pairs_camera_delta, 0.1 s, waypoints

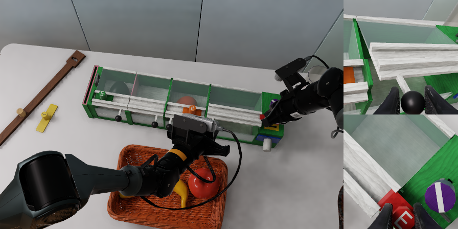R 252 -2 872, -32 22 92, 82 -43 39, 17. L 101 32 873, 58 -43 69, 81 23 -54, 18. Camera 939, 0 -41 -91

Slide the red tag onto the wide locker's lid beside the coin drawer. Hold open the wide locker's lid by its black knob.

R: position x=-13 y=-1 z=+0 rotation rx=+0.8 ry=+0.2 rz=+0.6 grip=-7 | L: position x=+0 y=+0 z=+0 rotation rx=-0.6 ry=+0.0 rz=+0.1 grip=-6
